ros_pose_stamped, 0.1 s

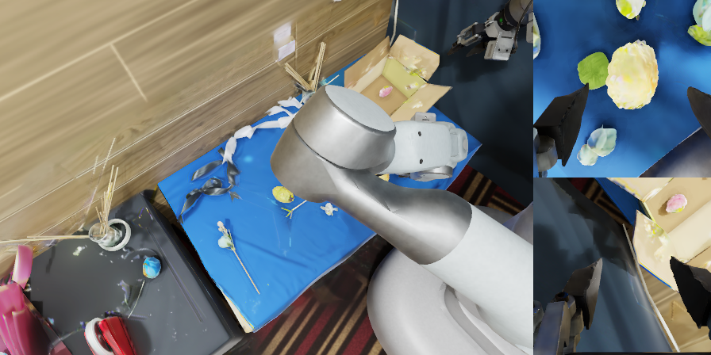R 444 -339 225, 38 -5 -92, 58 79 20, 54. L 338 5 80, 24 -14 -96, -72 -69 -7, 75. Camera 192 471 897, 38 -22 -90, -61 -79 -6
right_pose: {position: {x: 0.4440, y: -0.3393, z: 0.2254}, orientation: {x: 0.322, y: 0.926, z: 0.041, w: 0.191}}
right_gripper: {position: 0.0536}
left_pose: {position: {x: 0.3381, y: 0.0052, z: 0.0798}, orientation: {x: 0.908, y: -0.394, z: 0.138, w: 0.019}}
left_gripper: {position: 0.0747}

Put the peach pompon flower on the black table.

right_pose: {position: {x: 0.4440, y: -0.3393, z: 0.2254}, orientation: {x: 0.322, y: 0.926, z: 0.042, w: 0.192}}
right_gripper: {position: 0.0535}
left_pose: {position: {x: 0.3437, y: 0.0039, z: 0.0506}, orientation: {x: 0.909, y: -0.394, z: 0.137, w: 0.019}}
left_gripper: {position: 0.0746}
